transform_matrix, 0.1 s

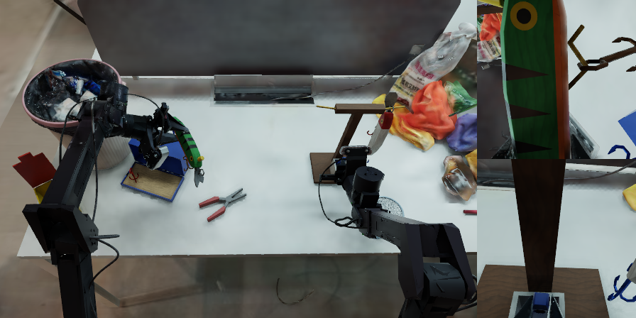R 544 -285 83, 93 2 -37, 3 -100 1, 10. L 527 180 208, 29 -80 -53, -13 52 -85, 35. Camera -1 6 867, 57 2 -82, 5 -100 1
right matrix: 0.372 0.027 0.928 0.544 0.024 -1.000 0.020 -0.285 0.928 0.014 -0.372 0.083; gripper: 0.010
left matrix: -0.948 -0.132 0.290 0.527 -0.315 0.518 -0.795 0.180 -0.045 -0.845 -0.532 0.208; gripper: 0.035

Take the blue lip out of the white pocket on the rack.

right matrix: 0.375 0.027 0.927 0.544 0.024 -1.000 0.020 -0.285 0.927 0.014 -0.375 0.107; gripper: 0.000
left matrix: -0.948 -0.132 0.289 0.527 -0.315 0.518 -0.796 0.180 -0.045 -0.845 -0.532 0.208; gripper: 0.000
